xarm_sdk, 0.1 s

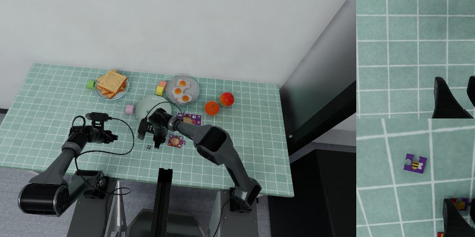R 236 63 12, 0 0 -100, 100 -10 0, 23. L 194 300 81, 34 0 -94, -1 -100 0, 28. Camera -153 -37 979, 46 3 -89, 9 -100 2
right.set_servo_cartesian([236.0, 63.1, 12.2, 179.9, -0.2, 84.4])
right.set_gripper_position(196)
left.set_servo_cartesian([194.3, 299.6, 80.9, -179.9, -19.6, -0.8])
left.set_gripper_position(234)

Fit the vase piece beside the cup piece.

right.set_servo_cartesian([236.3, 63.2, 26.4, 179.8, -0.3, 84.1])
right.set_gripper_position(183)
left.set_servo_cartesian([194.4, 299.6, 81.1, -179.9, -19.7, -0.8])
left.set_gripper_position(240)
